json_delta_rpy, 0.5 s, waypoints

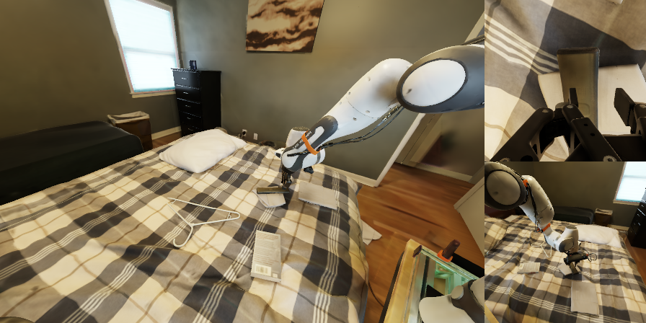R 625 -150 88, 8 -8 -99, -73 68 -11, 44. Camera 262 488 641, 65 -56 -52, -63 -77 6

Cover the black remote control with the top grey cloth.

{"arm": {"position": {"x": -138.8, "y": -69.1, "z": 19.0}, "rotation": {"roll": -10.4, "pitch": -11.8, "yaw": -13.9}}}
